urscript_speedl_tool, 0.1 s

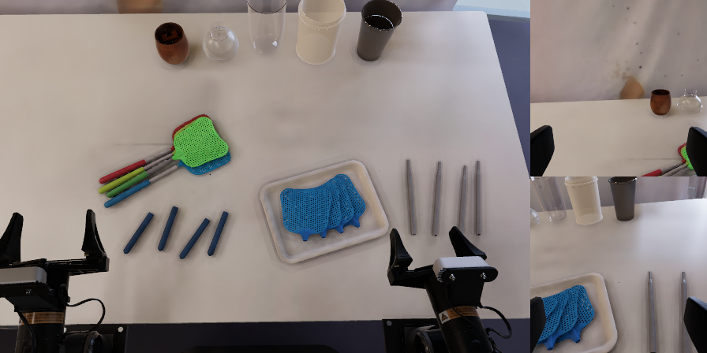R 271 705 177, -10 31 95, 99 11 7, 100. L -316 628 181, -8 1 100, 99 9 8, 100. Camera 858, 0 93 38, 100 0 0

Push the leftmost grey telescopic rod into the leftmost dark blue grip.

speedl(in_tool([0.025, 0.006, 0.003, -0.06, -0.31, -0.04]), a=5) # right
rq_move(0) # right
speedl(in_tool([-0.030, 0.005, 0.018, -0.02, -0.23, 0.10]), a=5) # left
rq_move(0) # left
